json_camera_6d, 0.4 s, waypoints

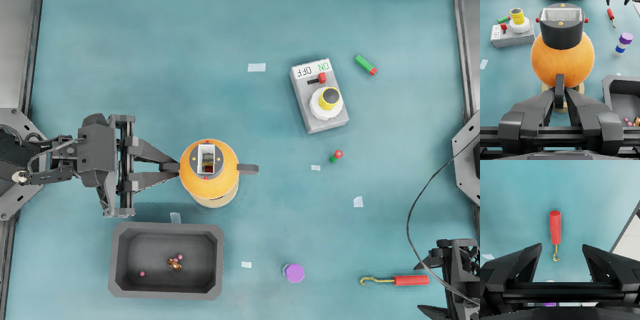R 312 213 700, -28 23 93, 3 97 -23, 56. L -111 15 665, 88 5 47, 5 98 -20, 10. Camera 781, 2 -20 -98
{"right": {"position": [0.312, 0.213, 0.700], "rotation": [0.961, 0.036, 0.276, 0.028, 0.974, -0.226], "gripper": 0.056}, "left": {"position": [-0.111, 0.015, 0.665], "rotation": [0.472, -0.199, -0.859, 0.052, 0.979, -0.198], "gripper": 0.010}}

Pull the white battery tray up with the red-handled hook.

{"right": {"position": [0.314, 0.215, 0.717], "rotation": [0.961, 0.024, 0.274, 0.035, 0.978, -0.207], "gripper": 0.056}, "left": {"position": [-0.112, 0.012, 0.670], "rotation": [0.487, -0.181, -0.855, 0.050, 0.982, -0.180], "gripper": 0.000}}
